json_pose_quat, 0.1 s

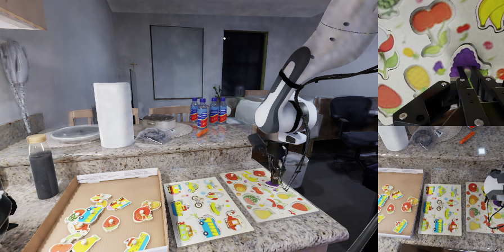R 440 -168 29, -2 -2 -100, 82 -57 0, 12. Camera 10 421 413, 87 -43 -25, -44 -90 0
{"arm": {"position": [0.440, -0.168, 0.029], "rotation": [0.006, 0.885, 0.466, -0.014], "gripper": 0.012}}

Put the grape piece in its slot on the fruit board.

{"arm": {"position": [0.441, -0.168, 0.027], "rotation": [0.005, 0.885, 0.466, -0.014], "gripper": 0.000}}
